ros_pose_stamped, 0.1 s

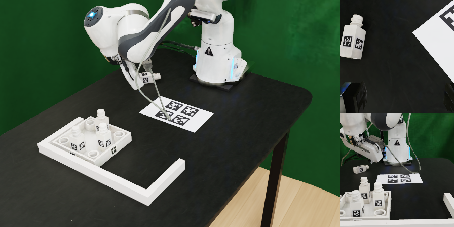R 288 -148 112, -53 7 -85, 55 78 -28, 59. Camera 1278 619 770, -71 -45 -55, -54 84 0
pose: {position: {x: 0.2881, y: -0.1485, z: 0.1123}, orientation: {x: -0.323, y: -0.905, z: 0.059, w: 0.271}}
gripper: {position: 0.0587}

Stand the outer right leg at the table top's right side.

pose: {position: {x: 0.1981, y: -0.1731, z: 0.0897}, orientation: {x: -0.360, y: -0.925, z: -0.001, w: 0.123}}
gripper: {position: 0.0602}
